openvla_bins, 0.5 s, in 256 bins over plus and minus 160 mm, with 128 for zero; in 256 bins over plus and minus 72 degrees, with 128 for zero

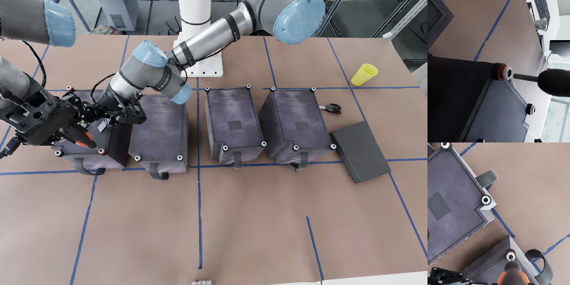R -344 -23 444, -4 37 93, -57 76 -33, 34. L -384 -45 562, -73 60 31, -38 2 -93, 55. Camera 705, 5 -41 -91

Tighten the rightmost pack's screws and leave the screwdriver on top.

129 129 129 128 128 128 29 128 128 128 128 128 128 161
